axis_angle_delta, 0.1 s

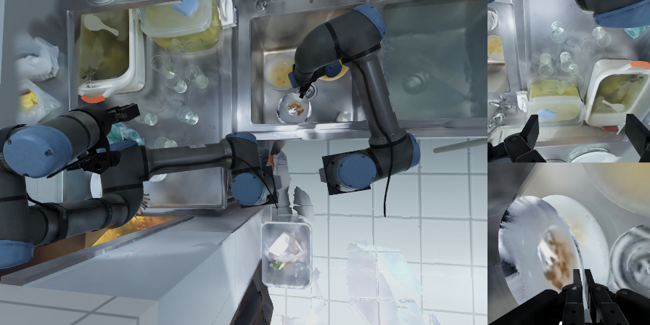R 433 -88 80, -49 40 -77, 59 -50 -63, 6. L 253 413 955, 45 12 -88, 0 99 14, 88. Camera 13 -7 1575, 8 19 -98, -16 -97 -20

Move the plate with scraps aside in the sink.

right position: 0.1 0.1 2.2; rotation: 0.25 -0.94 -0.22 0.1; gripper: 0.0
left position: 0.0 0.0 0.0; rotation: 0.62 -0.45 -0.64 0.1
